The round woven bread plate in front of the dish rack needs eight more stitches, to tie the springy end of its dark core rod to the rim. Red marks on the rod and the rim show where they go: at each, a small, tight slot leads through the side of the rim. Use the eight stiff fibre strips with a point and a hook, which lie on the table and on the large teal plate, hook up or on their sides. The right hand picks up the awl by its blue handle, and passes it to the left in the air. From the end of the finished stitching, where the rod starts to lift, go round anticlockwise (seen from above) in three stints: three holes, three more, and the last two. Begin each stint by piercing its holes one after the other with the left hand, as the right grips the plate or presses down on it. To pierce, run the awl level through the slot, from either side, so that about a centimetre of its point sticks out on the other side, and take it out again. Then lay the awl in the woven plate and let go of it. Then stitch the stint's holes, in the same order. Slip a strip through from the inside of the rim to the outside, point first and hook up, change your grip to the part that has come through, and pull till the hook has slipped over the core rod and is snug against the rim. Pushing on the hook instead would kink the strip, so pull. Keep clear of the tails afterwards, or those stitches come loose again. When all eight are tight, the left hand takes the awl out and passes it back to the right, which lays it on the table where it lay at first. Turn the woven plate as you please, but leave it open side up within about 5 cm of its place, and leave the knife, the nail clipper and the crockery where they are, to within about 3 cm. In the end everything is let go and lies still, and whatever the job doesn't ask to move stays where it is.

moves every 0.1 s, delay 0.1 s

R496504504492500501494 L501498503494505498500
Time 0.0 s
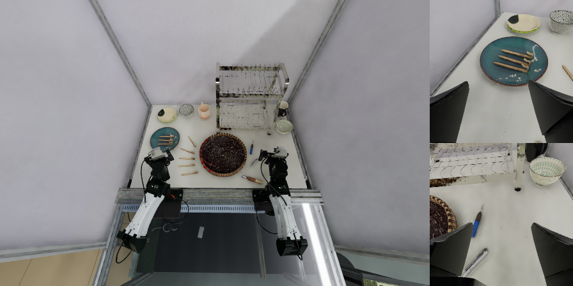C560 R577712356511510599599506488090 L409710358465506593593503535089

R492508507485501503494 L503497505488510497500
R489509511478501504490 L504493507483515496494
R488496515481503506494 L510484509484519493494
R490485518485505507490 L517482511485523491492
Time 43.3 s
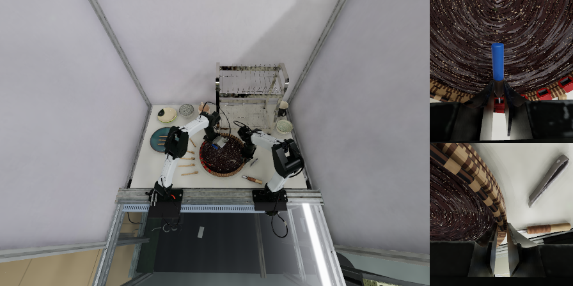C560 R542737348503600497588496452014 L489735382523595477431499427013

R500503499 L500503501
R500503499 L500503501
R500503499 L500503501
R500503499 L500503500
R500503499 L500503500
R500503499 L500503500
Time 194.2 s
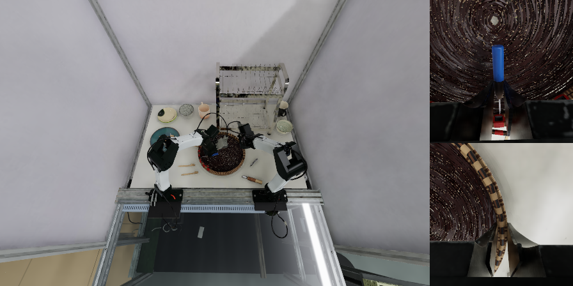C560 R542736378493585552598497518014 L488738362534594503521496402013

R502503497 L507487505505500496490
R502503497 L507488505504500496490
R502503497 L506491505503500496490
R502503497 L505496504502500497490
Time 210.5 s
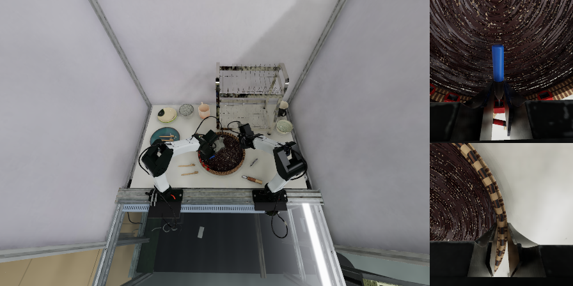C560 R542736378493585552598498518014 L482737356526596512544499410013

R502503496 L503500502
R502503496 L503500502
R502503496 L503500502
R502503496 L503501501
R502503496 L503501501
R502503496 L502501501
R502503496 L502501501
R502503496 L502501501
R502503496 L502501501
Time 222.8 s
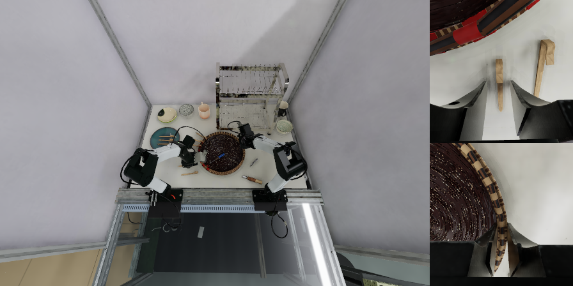C560 R542736378493585552598498518014 L452743348527596499503499400031

R502503496 L500502499500500501470
R502503496 L499502498499500501478
R502503496 L498502497499500501487
R502503496 L498502497499500501494
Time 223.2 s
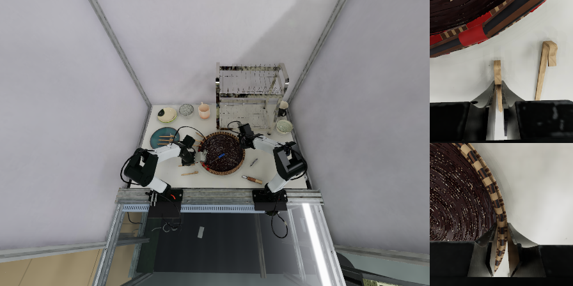C560 R542736378493585552598498518014 L452743349528596500503499400007

R502503496 L499502497499500501494
R502503496 L499502497499500501494
R502503496 L499491497
R502503496 L499480497
R502503496 L500467498
R502503496 L504454502
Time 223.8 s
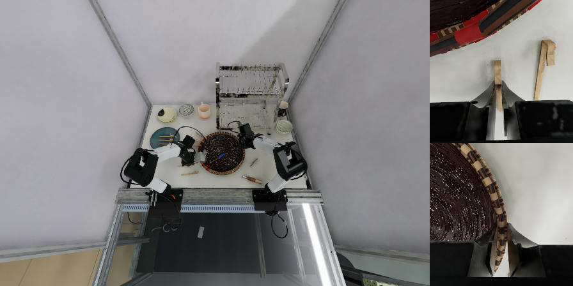C560 R542736378493585552598498518014 L451742347526597497503496400007

R502503496 L508444507
R502503496 L509443505
R502503496 L511448502
R502503496 L514453500
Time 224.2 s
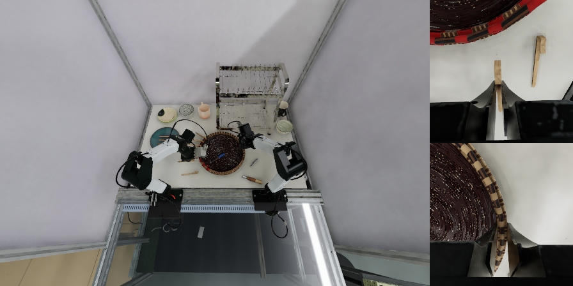C560 R542736378493585552598498518014 L454728351528596500502500400007

R502503496 L523462505499500500494
R502503496 L531470511
R502503496 L527482509
R502503496 L530488511498499500494
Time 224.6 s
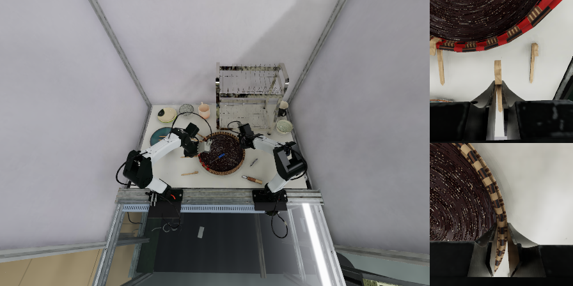C560 R542736378493585552598498518014 L463720354529596499500499400007

R502503496 L533489513
R502503496 L538487518501499499494
R502503496 L543487520501500498494
R502503496 L543487520501500498494
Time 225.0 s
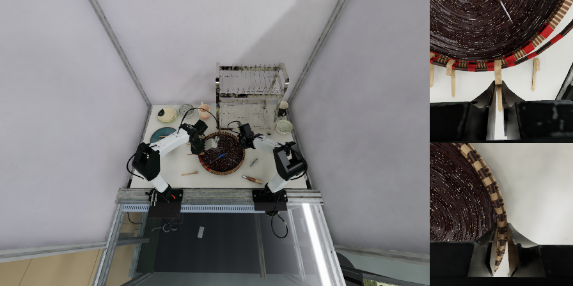C560 R542736378493585552598498518014 L473720358528596497499497400007

R502503496 L542487520501500497494
R502503496 L543490519
R502503496 L543493518501500497494
R502503496 L537495515
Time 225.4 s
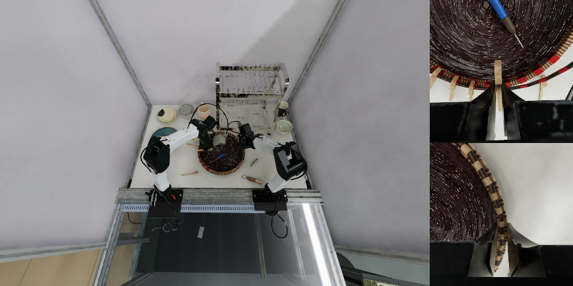C560 R542736378493585552598498518014 L486720365530595497497498400007

R502503496 L531506511
R502503496 L524513508
R502503496 L522516508
R502503496 L519510508502499497494
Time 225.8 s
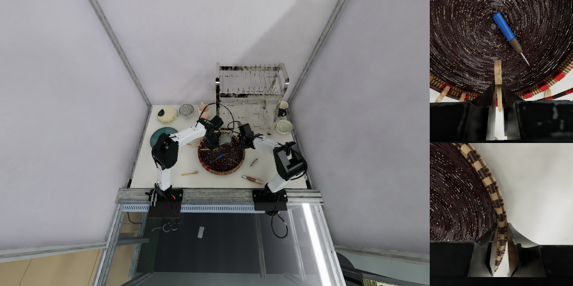C560 R542736378493585552598498518014 L492726367529596495497496400007

R502503496 L514508508503500497494
R502503496 L510506506503500497494
R502503496 L507507504503500497494
R502503496 L504509502
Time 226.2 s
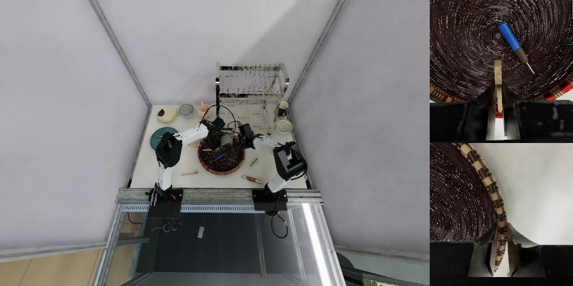C560 R542736378493585552598498518014 L494729368531595497497497400007

R502503496 L501508501
R502503496 L501505501
R502503496 L500504501
R502503496 L498503501
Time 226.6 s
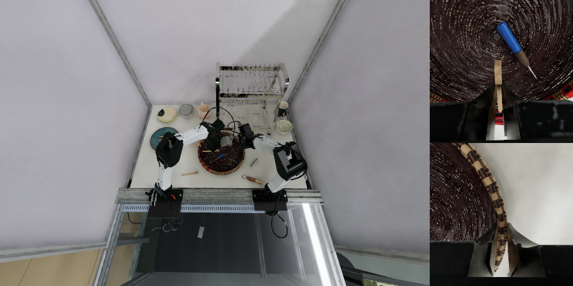C560 R542736378493585552598498518014 L493733367530595496497497400007

R502503496 L498500503502500499494
R502503496 L499497504
R502503496 L501494505503500498494
R502503496 L502494505503500498494
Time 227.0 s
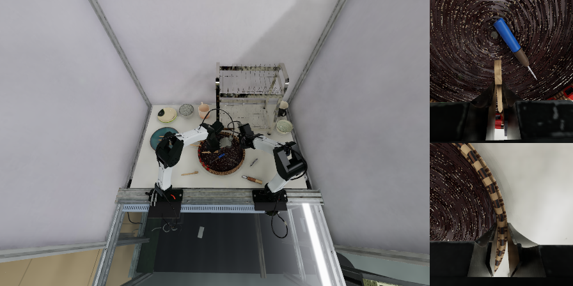C560 R542736378493585552598498518014 L492735367530595495497496400007

R502503496 L502493504
R502503496 L502493504
R502503496 L501493504
R502503496 L501493504
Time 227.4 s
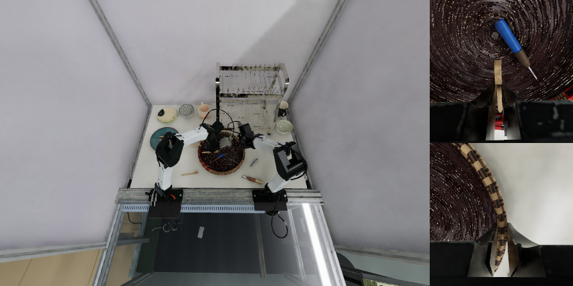C560 R542736378493585552598498518014 L492735367530595496497496400007

R502503496 L501493503
R502503496 L501493502
R502503496 L501493502
R502503496 L501494502
R502503496 L501494502
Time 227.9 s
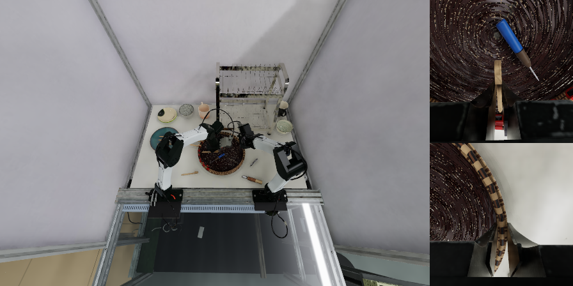C560 R542736378493585552598498518014 L493734368531595497497497400007

R502503496 L500496501
R502503496
R502503496
R502503496
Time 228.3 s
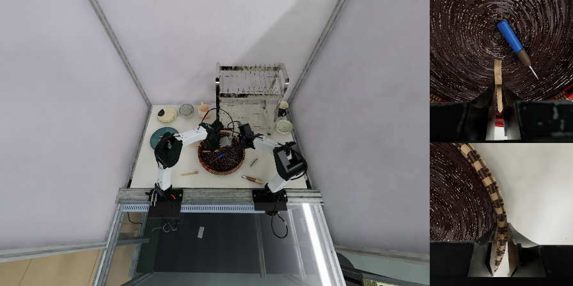C560 R542736378493585552598498518014 L493733368532595497497498400007

R502503496
R502503496 L497502501500501503494
R502503496 L495504502500501505494
R502503496 L492504502500501506494
R502503496 L491505501499501506494
R502503496 L491506501499501506494
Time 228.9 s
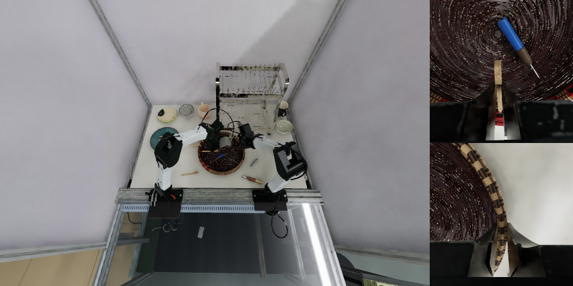C560 R542736378493585552598498518014 L492733368530595498496499400007

R502503496 L492506501499500505494
R502503496 L493506501499500505494
R502503496 L495506501499500504494
R502503496 L495506500499500504494
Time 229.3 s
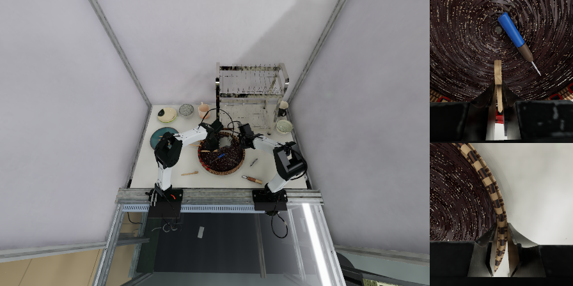C560 R542736378493585552598498518014 L491733368528596498496500400007

R502503496 L495506500498499504494
R502503496 L495506500498499504494
R502503496 L496505500498499503494
R502503496 L498505500
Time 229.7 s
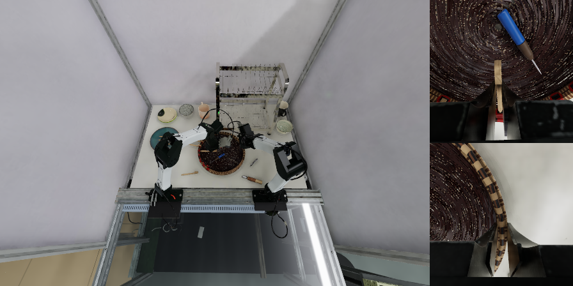C560 R542736378493585552598498518014 L490733368527596498496499400007

R502503496 L500505500
R502503496 L500504500
R502503496
R502503496
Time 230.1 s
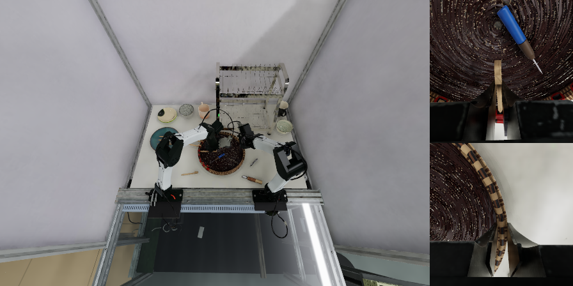C560 R542736378493585552598498518014 L489735368525597497496498400007

R502503496
R502503496
R502503496 L498500500500500501494
R502503496 L495500499500500502494
R502503496 L492501499500500503494
R502503496 L488501499500500504494
R502503496 L485500499500500504494
R502503496 L482499499500500503494
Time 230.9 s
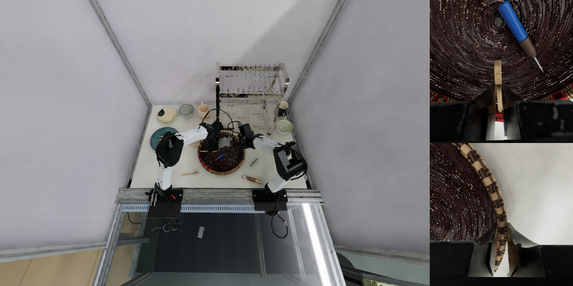C560 R542736378493585552598498518014 L488735369523597497497498400007

R502503496 L478499498
R502503496 L474499497
R503503496 L477498496
R503503496 L478496495
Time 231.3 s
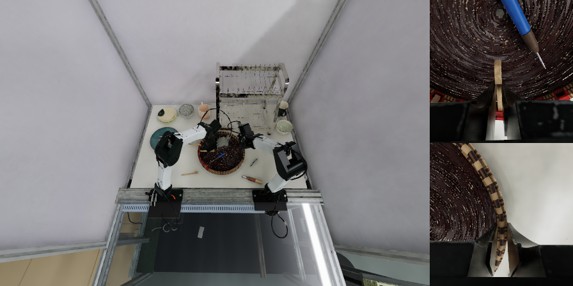C560 R541736378493585552598498517014 L485735370523597497497498400007

R503503496 L479496495
R503503496 L480496494
R503503496 L485496494
R503503496 L486496494
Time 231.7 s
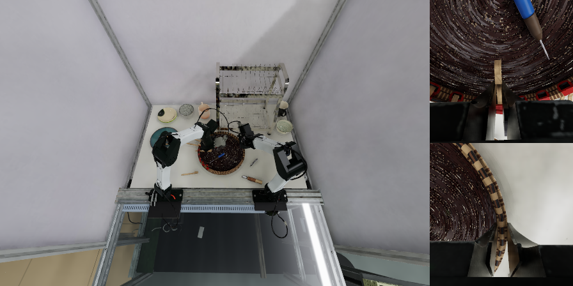C560 R541736378493585552599498517014 L480735370522598497498498400007

R503503496 L486497494
R503503496 L484497494
R503503496 L484497494
R503503496 L488497494
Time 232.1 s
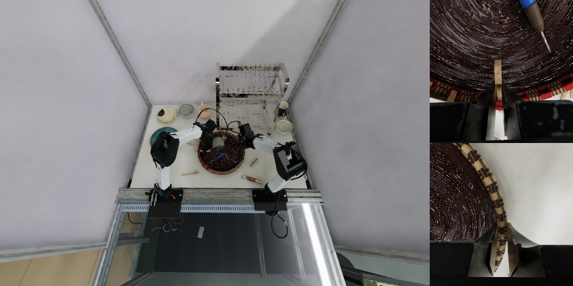C560 R541736378493585552599498517014 L478735370521598497498497400007

R503503496 L491497494
R503503496 L494497494
R503503496 L494497494
R503503496 L494497494
R503503496 L494497494
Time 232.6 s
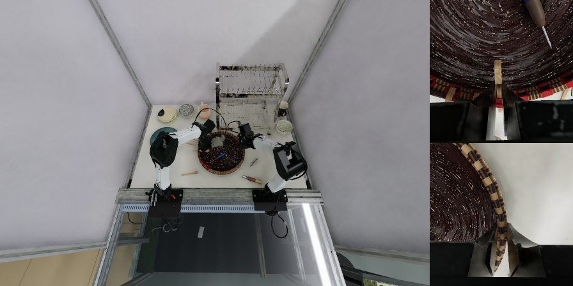C560 R541736378493585552599498517014 L477735370521598497497498400007

R503503496 L495497495
R503503496 L497497496
R503503496 L498498496
R503503496 L498499496
